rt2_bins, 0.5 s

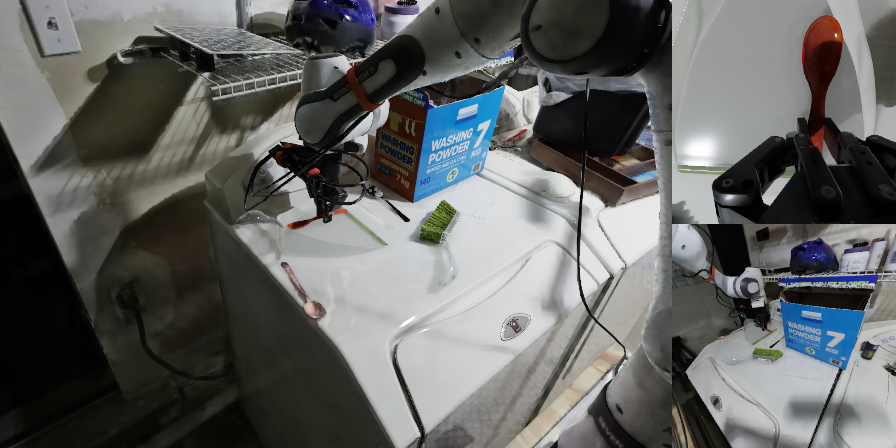R 652 74 16, -2 1 -100, 100 4 -2, 18. Camera 5 511 539, 66 -48 -57, -57 -82 3

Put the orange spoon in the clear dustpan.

0 128 128 128 128 129 127 163
